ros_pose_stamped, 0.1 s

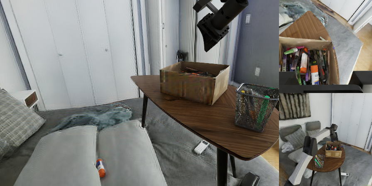R 608 -23 189, 74 11 -66, 41 -86 32, 31. Camera 32 465 304, 88 -28 -39, -32 -94 -6
pose: {position: {x: 0.6077, y: -0.0234, z: 0.1894}, orientation: {x: 0.873, y: 0.261, z: 0.408, w: 0.061}}
gripper: {position: 0.0309}

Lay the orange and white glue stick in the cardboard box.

finished: true
